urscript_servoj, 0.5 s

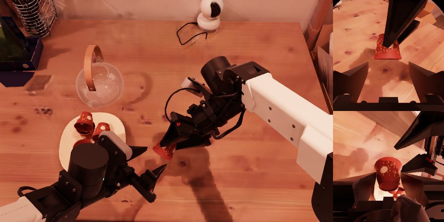R joints 25 115 96 -62 -47 10, 323 -14 162, -22 72 -66, -23 62 75, 43. L joints -40 77 35 15 8 -2, 291 28 155, 58 -67 -46, -72 -69 10, 62. Camera -12 -10 769, 58 1 -82, 0 -100 -1
servoj([0.4397, 2.0096, 1.6810, -1.0766, -0.8266, 0.1698]) # right
rq_move(131) # right
servoj([-0.7007, 1.3380, 0.6150, 0.2662, 0.1384, -0.0384]) # left
rq_move(76) # left

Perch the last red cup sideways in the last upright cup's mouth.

rq_move(167) # right
servoj([-0.7057, 1.4207, 0.6475, 0.3165, 0.1340, -0.0408]) # left
rq_move(51) # left
